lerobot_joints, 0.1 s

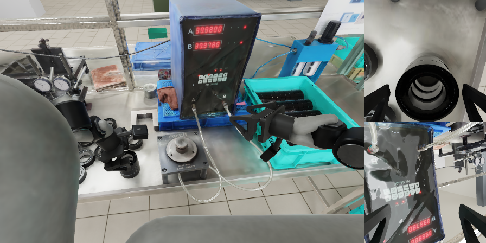R joints -79 69 -112 -116 -106 30 -1, 434 -109 220, 71 64 -29, -64 76 12, 79. L joints -50 77 -71 -119 19 33 -40, 394 240 68, 7 -24 -97, -97 -26 0, 83. Torso joints 709. Base. Camera 66 62 564, 70 -1 -71, -1 -100 0
{"right_j1.pos": -79.4, "right_j2.pos": 69.0, "right_j3.pos": -112.1, "right_j4.pos": -115.7, "right_j5.pos": -106.5, "right_j6.pos": 29.8, "right_j7.pos": -0.5, "right_grip.pos": 88, "left_j1.pos": -50.5, "left_j2.pos": 77.1, "left_j3.pos": -71.0, "left_j4.pos": -119.3, "left_j5.pos": 18.9, "left_j6.pos": 32.9, "left_j7.pos": -39.7, "left_grip.pos": 92, "t1.pos": 709.1, "forward.pos": 0.0, "left.pos": 0.0, "turn_left.pos": 0.0}

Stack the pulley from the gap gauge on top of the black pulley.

{"right_j1.pos": -79.4, "right_j2.pos": 69.0, "right_j3.pos": -112.1, "right_j4.pos": -115.7, "right_j5.pos": -106.5, "right_j6.pos": 29.8, "right_j7.pos": -0.5, "right_grip.pos": 89, "left_j1.pos": -51.0, "left_j2.pos": 77.1, "left_j3.pos": -71.0, "left_j4.pos": -119.4, "left_j5.pos": 18.9, "left_j6.pos": 32.9, "left_j7.pos": -39.7, "left_grip.pos": 94, "t1.pos": 709.1, "forward.pos": 0.0, "left.pos": 0.0, "turn_left.pos": 0.0}
